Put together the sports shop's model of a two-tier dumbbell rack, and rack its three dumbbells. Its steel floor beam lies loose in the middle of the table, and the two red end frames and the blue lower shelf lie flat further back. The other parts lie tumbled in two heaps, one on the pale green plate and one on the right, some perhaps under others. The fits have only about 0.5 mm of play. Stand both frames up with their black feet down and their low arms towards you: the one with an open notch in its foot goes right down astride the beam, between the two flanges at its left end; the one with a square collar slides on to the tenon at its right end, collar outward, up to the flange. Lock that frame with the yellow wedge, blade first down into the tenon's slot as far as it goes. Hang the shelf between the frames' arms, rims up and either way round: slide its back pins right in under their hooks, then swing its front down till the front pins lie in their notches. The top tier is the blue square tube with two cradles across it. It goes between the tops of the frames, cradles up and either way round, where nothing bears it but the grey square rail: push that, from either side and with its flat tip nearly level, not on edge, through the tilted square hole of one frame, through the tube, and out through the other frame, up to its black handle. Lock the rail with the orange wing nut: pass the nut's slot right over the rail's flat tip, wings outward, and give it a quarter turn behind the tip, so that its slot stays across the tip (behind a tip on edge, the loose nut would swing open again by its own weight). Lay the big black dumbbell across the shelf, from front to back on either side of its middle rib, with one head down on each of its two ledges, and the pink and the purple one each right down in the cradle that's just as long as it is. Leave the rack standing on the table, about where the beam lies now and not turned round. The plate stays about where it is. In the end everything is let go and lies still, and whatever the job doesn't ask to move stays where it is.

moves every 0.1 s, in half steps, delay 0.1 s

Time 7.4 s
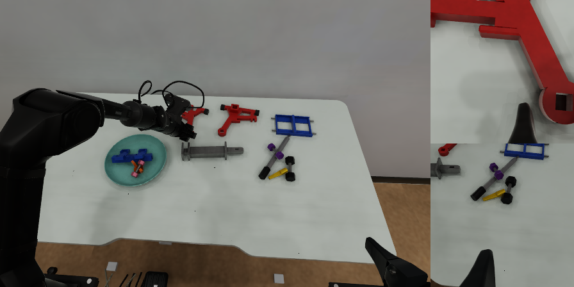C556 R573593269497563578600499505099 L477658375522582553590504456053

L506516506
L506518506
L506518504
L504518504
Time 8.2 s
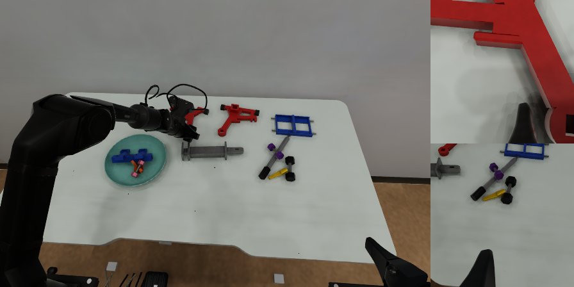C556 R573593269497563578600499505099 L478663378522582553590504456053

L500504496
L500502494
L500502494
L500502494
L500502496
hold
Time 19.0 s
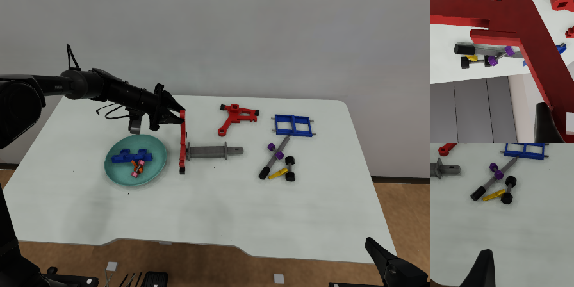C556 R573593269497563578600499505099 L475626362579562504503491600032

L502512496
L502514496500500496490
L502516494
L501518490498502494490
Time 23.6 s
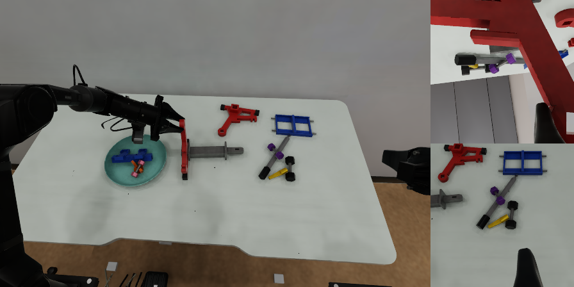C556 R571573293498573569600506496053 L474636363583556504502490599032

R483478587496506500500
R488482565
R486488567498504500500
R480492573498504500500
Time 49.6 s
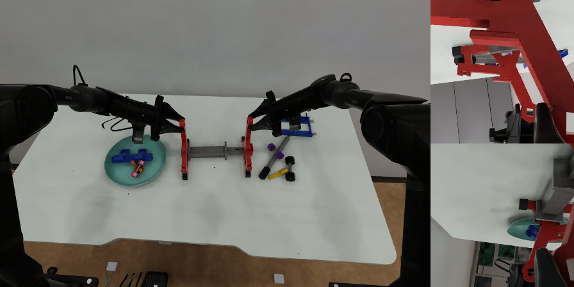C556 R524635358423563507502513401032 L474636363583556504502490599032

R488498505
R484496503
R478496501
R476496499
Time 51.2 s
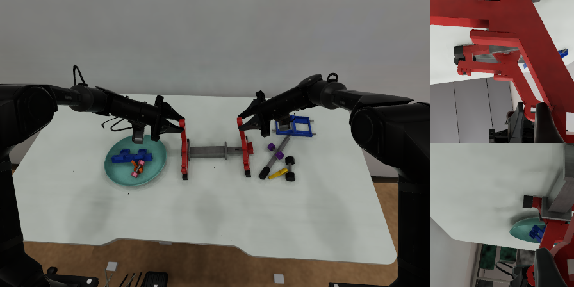C556 R516636359424565508502514401032 L474636363583556504502490599032

R466492496
R466490496
R464490496496498504490
R464490494496498504490
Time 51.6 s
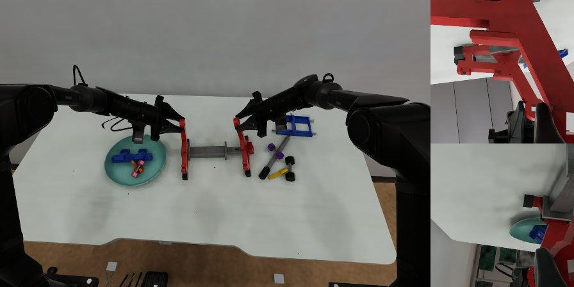C556 R514636359424565508502514401032 L474636363583556504502490599032

R464490494496498504490
R464490492
R466490492
R472492494
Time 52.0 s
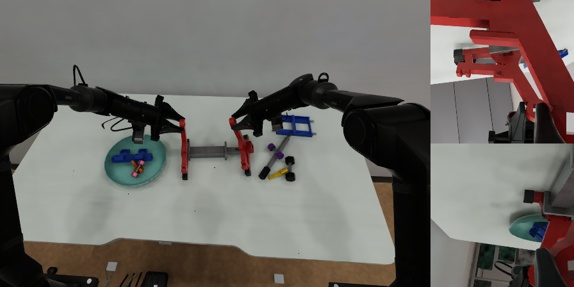C556 R511635359424565507502514401032 L474636363583556504502490599032

R478492493
R488496495
R494500494496500500490
R496500494
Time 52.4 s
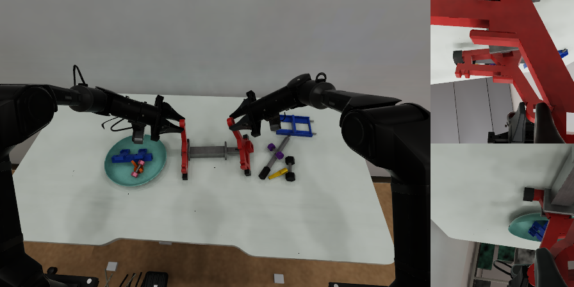C556 R510635359424565507503514401032 L474636363583556504502490599032

R494500494
R494500494
R494500494
R494500494
R494500494
R494500494
R496500494
R496500494
hold
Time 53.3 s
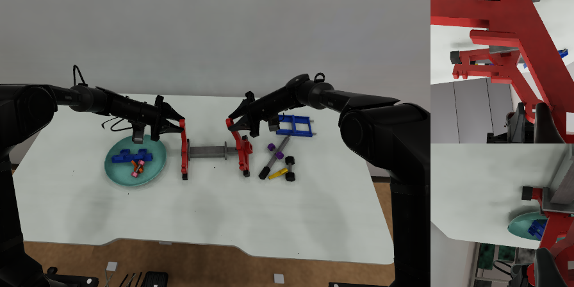C556 R509635358424565507502513401032 L474636363583556504502490599032

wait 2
R506500494501496510490
R507500488499492518490
R509500489499492522490
R512500491497496522490
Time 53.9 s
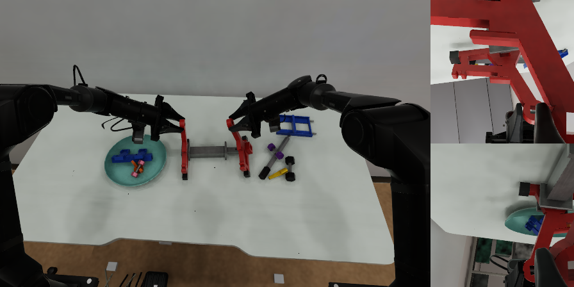C556 R509635357421561505504513401032 L474636363583556504502490599032

R514500493497496520490
R516500495497496518490
R516498497499496518490
R514496499501496518490
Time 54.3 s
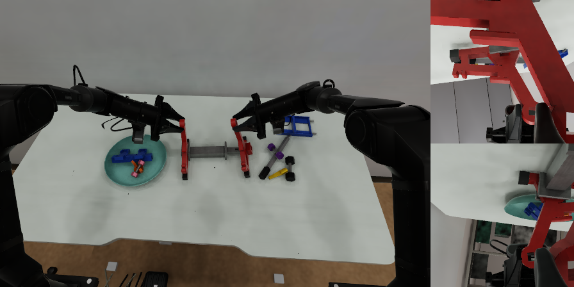C556 R512634357415552504504513401032 L474636363583556504502490599032

R516496499501496520490
R516496499501496520490
R518496499501498520490
R516496499503502514490
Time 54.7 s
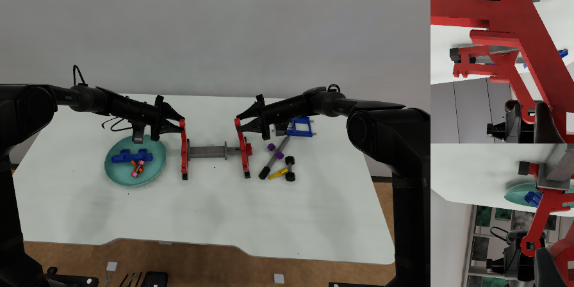C556 R515634357410544503503514401032 L474636363583556504502490599032

R510494497503502510490
R508494498502500508490
R508494498
R506494496
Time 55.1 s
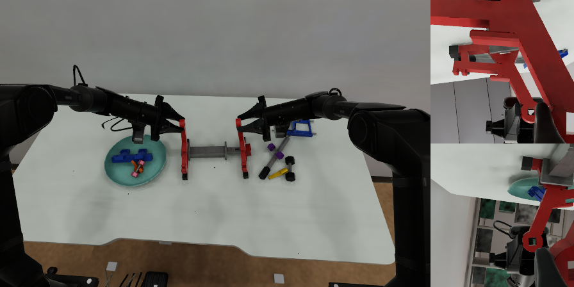C556 R515634357409541505501515401032 L474636363583556504502490599032

R506494498
R506494498
R506494498
R504496496
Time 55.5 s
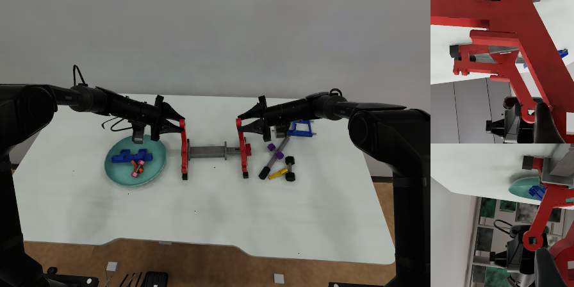C556 R515634357408540506501515401032 L474636363583556504502490599032

R502496494
R500496494
R498496494
R498496494
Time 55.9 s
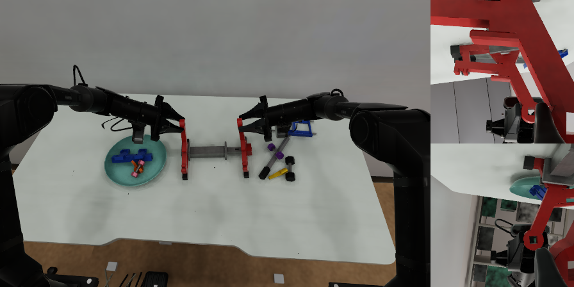C556 R516634357408540506500515401032 L474636363583556504502490599032

R498496494
R498496494
R498496494
R498496494
R498496494
R498496494
R498496494
R498496494
R498496494
R498496494
R498496494
R498496496
R498496494
R496510496494498496507
R492526496487498491500
R494540494485498489500
R500550492487500487500
R506550492491502486500
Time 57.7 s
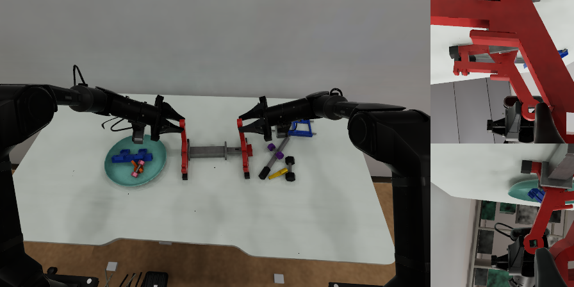C556 R516635358409541504501512401032 L474636363583556504502490599032

R510554495491506486500
R516550501491508482500
R522546505493510478500
R526546503492512472500
R530548504494514466500
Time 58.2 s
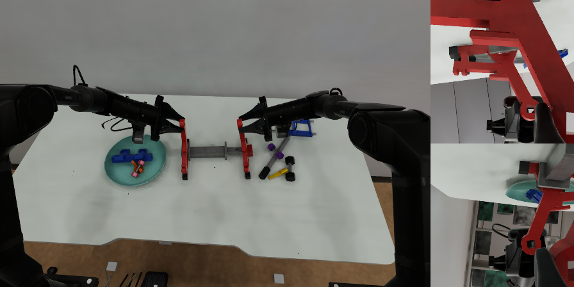C556 R516635357409542503502512401032 L474636363583556504502490599032

R534546508496516460500
R537546520500520458500
R540544532504524456500
R542542542507528454500
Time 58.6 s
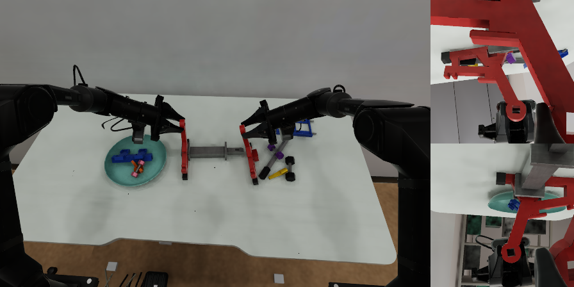C556 R518635351413550497508506400032 L474636363583556504502490599032

R545540548509528453500
R547538550512528455500
R545534554514528457500
R543532554516528461500
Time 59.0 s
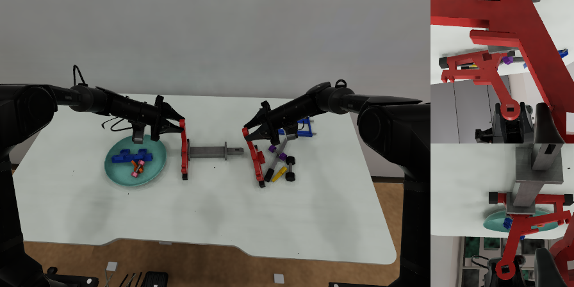C556 R521636349420560496507503400032 L474636363583556504502490599032

R539530554518526465500
R537528556518524469500
R527514561521524477500
R517500563521522483500
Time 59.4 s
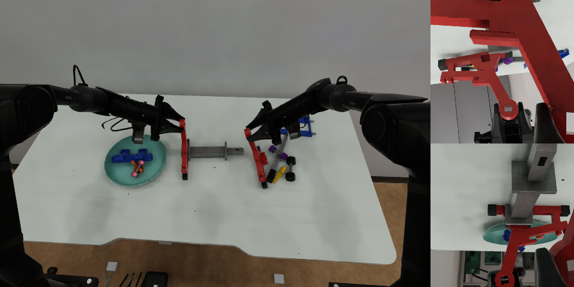C556 R522637349425566496507502400032 L474636363583556504502490599032

R518492567523522487500
R518486569525522487500
R518490567525522487500
R518496567523524487500
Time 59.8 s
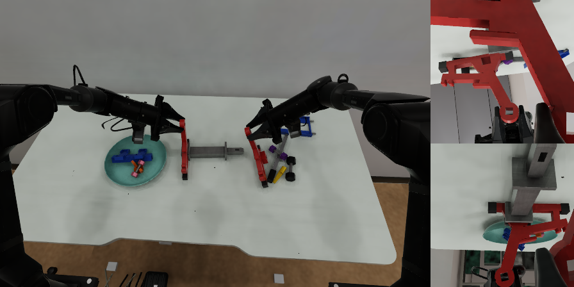C556 R522635349425566496507502400032 L474636363583556504502490599032

R520502565523524485500
R520504565521524485500
R520506565521524485500
R520508565521524485500
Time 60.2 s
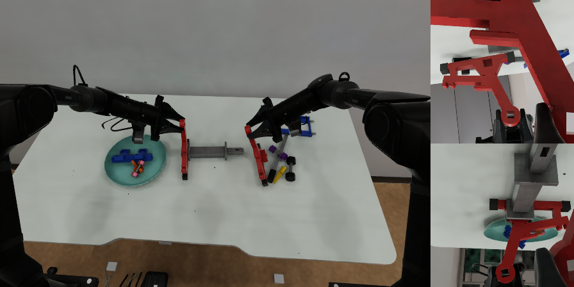C556 R522634349425566497507503400032 L474636363583556504502490599032

R519508563521522487500
R517508557519520487500
R515510547515516489500
R514510537514514491500
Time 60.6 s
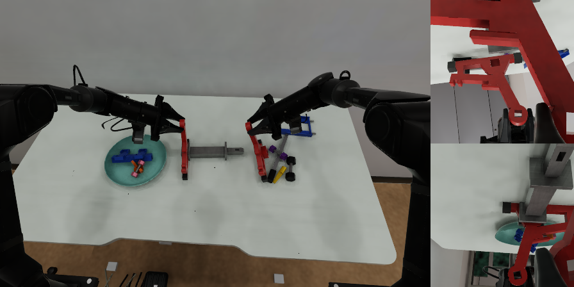C556 R523634353427568503503507400032 L474636363583556504502490599032

R514508529510512491500
R511508521508508494500
R507508514506504496500
R504506506
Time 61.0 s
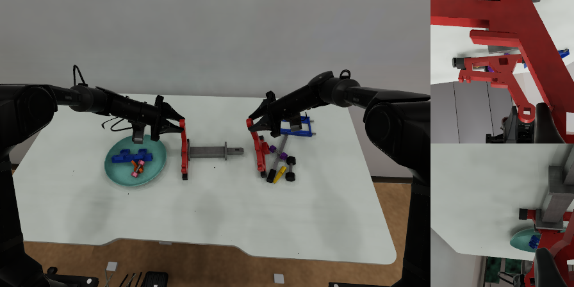C556 R524635357429570509498511401032 L474636363583556504502490599032

R502504500
hold
hold
hold
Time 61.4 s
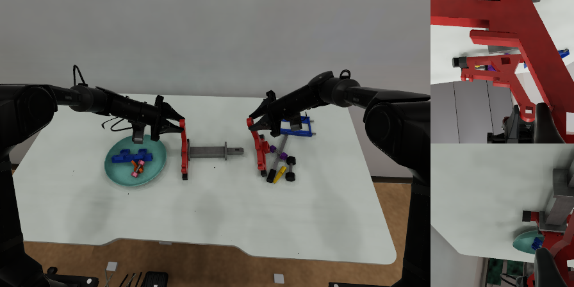C556 R524635358429570511497512401032 L474636363583556504502490599032

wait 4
R506508494497506514490
R510510491497510526490
R512508495497512526490
R512500499498514534490
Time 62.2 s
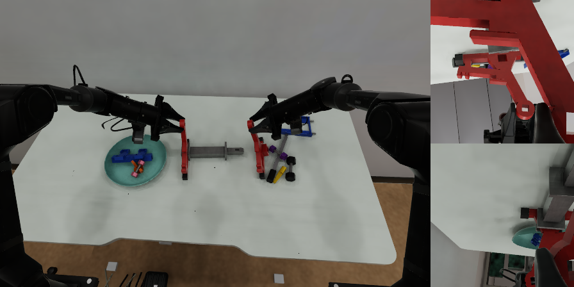C556 R525636357425566512495512401032 L474636363583556504502490599032

R510498499498516540490
R508496498501516546490
R508494498501518550490
R506492500503516546490
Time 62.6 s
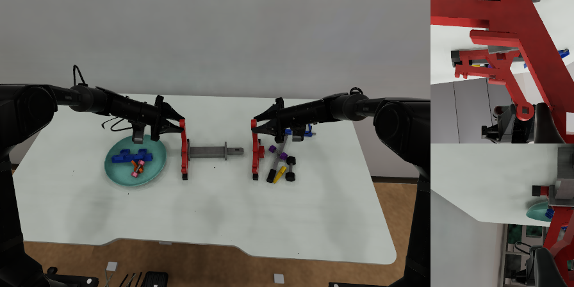C556 R526634357415550519484510402032 L474636363583556504502490599032

R506492500502514544490
R502494504502510528490
R500498506501504516490
R500498506498502508490
